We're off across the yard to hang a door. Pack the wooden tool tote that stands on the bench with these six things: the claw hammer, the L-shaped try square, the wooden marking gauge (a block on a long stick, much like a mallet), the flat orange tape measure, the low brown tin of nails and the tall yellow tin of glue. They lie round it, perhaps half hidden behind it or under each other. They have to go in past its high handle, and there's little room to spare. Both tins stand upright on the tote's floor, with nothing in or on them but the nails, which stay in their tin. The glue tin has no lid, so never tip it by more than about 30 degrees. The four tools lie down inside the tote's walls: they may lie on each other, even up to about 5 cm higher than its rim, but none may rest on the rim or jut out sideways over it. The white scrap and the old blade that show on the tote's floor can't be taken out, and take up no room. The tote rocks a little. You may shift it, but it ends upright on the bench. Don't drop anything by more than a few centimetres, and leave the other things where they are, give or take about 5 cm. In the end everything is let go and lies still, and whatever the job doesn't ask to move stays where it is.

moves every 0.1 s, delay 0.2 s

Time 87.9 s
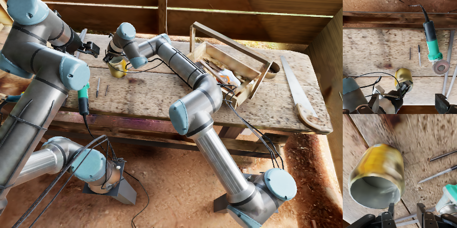C560 R413707458448581526454500411040 L419641398503588546400499509088

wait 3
R500505502
R500511503501500501500
R499517504
R499517504
R500520503
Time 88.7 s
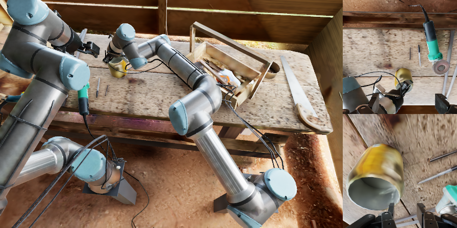C560 R413708458448581527454500411040 L419641398503588546400499509088

R500521502
R500523501
R500524501
R500523501
R500518501500500500486
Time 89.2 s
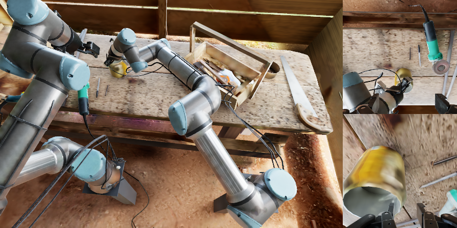C560 R413715458447581527454500411040 L419641398503588546400499509088

R501512501500500500486
R501508500500500500474
R501505500500500500475
R501504500500500500473
R501503501500500500475
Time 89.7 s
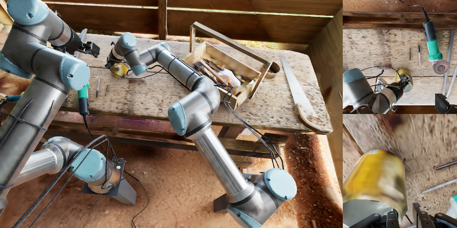C560 R413719458447581527454500411020 L419641398503588546400499509088

R500500501500500500486
R500498501500500500486
R500498500500500500493
R500497500500500500493
R500491500500497500493
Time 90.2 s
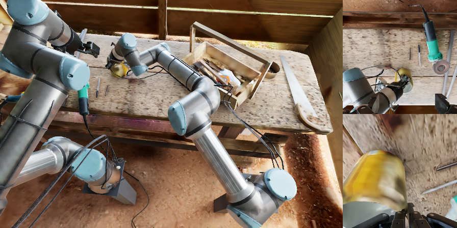C560 R413719458447581527454500411008 L419641398503588546400499509088

R500485500500495500493
R500480500500493500493
R500474501500491500493
R500472501500491500493
R500471501500490500493
R500478500500493501493
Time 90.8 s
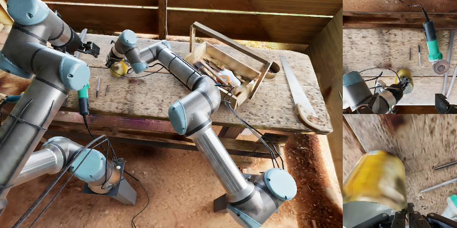C560 R413715458446581524460500408008 L419641398503588546400499509088

R500484500500495501493
R500489500500497501493
R500493501
R500494501
R500495501
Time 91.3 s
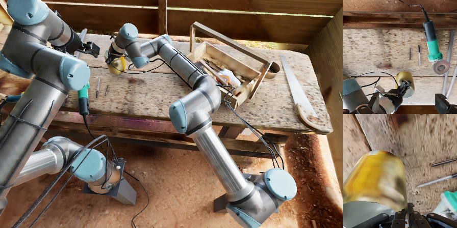C560 R413711458445581520465499406008 L419641398503588546400499509088

R500496501
R500497500
R500498500
hold
hold
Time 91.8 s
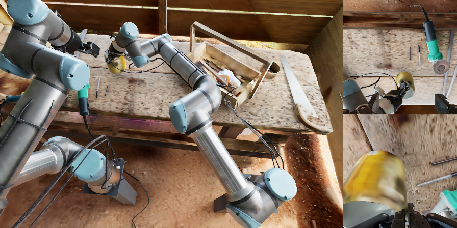C560 R413710458444581520466500406008 L419641398503588546400499509088

R506494505
R522480518502499499493
R548460537503498498493
R581435557504496497493
R572443550503496497493
R599424560504495497493
R576441544504496498493
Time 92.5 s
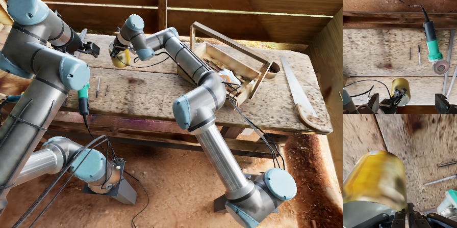C560 R428697469445581521468503405008 L419641398503588546400499509088

R605421552505495498493
R583438538504497498493
R615419544505495498493
R590437532504497498493
R621416534505495498493
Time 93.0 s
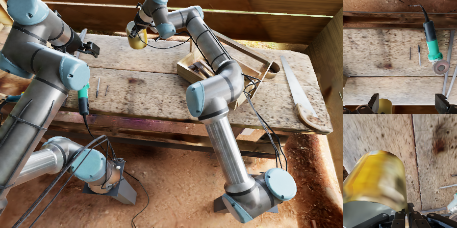C560 R453678481446581522472508404008 L419641398503588546400499509088

R594435524504496499493
R622417522505495498493
R594436514504496499493
R618420509505496499493
R590438505504497499493
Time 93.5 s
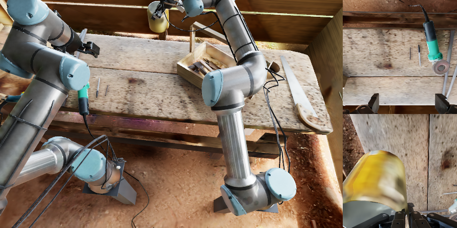C560 R486656489447581523477513404008 L419641398503588546400499509088

R608426499505496499493
R616422492506496499493
R594436491505496499493
R593435486506496500493
R581444483505497500493
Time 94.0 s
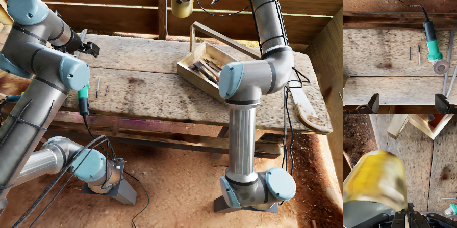C560 R518633488447581526481518404008 L419641398503588546400499509088

R566454485504497500493
R546469488503498500493
R527482492
R514490496
R506496498
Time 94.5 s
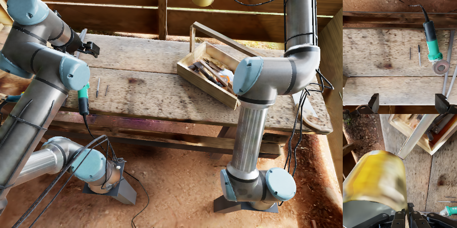C560 R538619483446580528484523404008 L419641398503588546400499509088

R503499499
hold
hold
hold
R502505501499500499493
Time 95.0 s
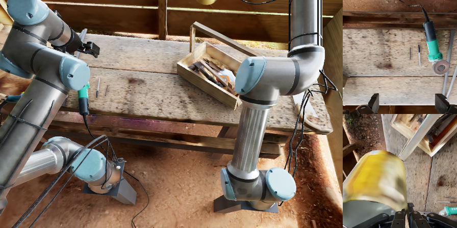C560 R540618483446580528484523404008 L419641398503588546400499509088

R509516503498498498493
R521533505497495496493
R535554508495491493493
R549574508493486492493
R562591505491482491493
R571603500489478491493
R557583498491482494493
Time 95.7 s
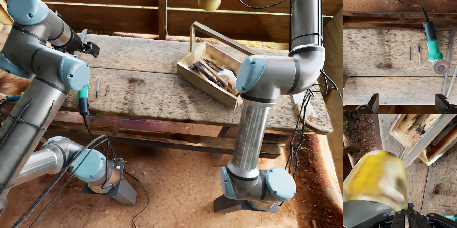C560 R549631484449584520494519402008 L419641398503588546400499509088

R562587492489480495493
R565590486488479497493
R571596479487476499493
R574598473486474502493
R572594468486473504493
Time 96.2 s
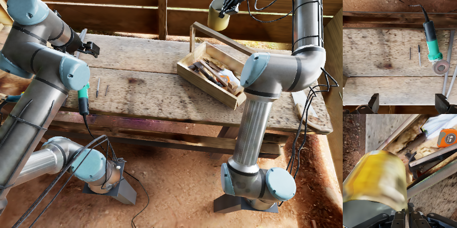C560 R569658481452587499516508402008 L419641398503588546400499509088

R566585465487475507493
R557573465489478508493
R546558469491482508493
R534542476493487507493
R521528484495491504493
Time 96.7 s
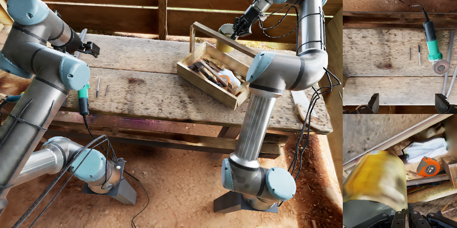C560 R588683471450583476540498409008 L419641398503588546400499509088

R512517491497495503493
R506511495498497501493
R503507498
R502505499
R501504499
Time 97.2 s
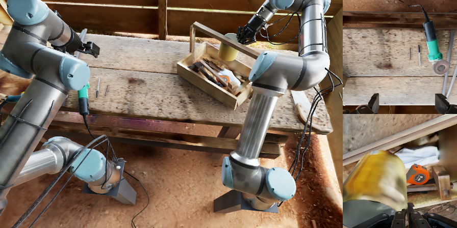C560 R593689467448580469547497412008 L419641398503588546400499509088

R501503500
hold
hold
hold
hold
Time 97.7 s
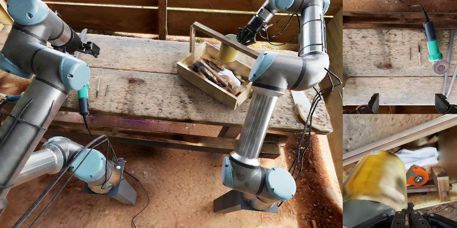C560 R593690467449580468548496412008 L419641398503588546400499509088

hold
R497504497501497500493
R495509494501493500493
R493513491501490500493
R491516489501488501493
R493513491501490501493
R493515491500489501493
R494517492500488500493
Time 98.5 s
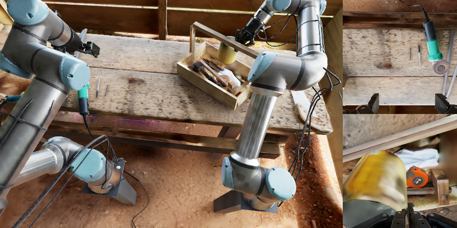C560 R592693465451580465555497416008 L419641398503588546400499509088

R493520491500486500493
R494519492500486500493
R495520494501487500493
R496521495500488500493
R497523496500488500493
